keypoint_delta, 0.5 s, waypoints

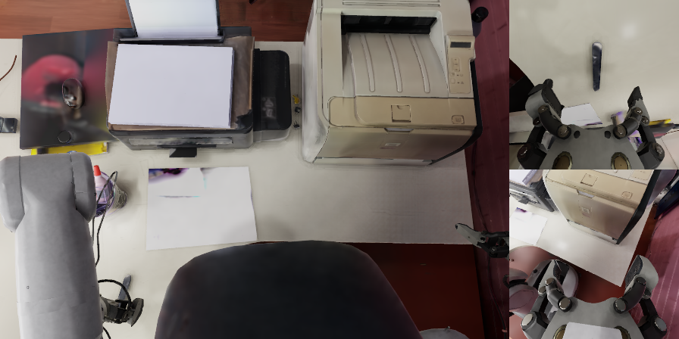R 446 702 79, -35 59 73, 91 4 41, 121. L -352 960 -125, 0 100 0, -97 0 24, 121. Camera 1017, 0 97 23, 100 0 0

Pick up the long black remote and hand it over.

L500524518566499484433500517
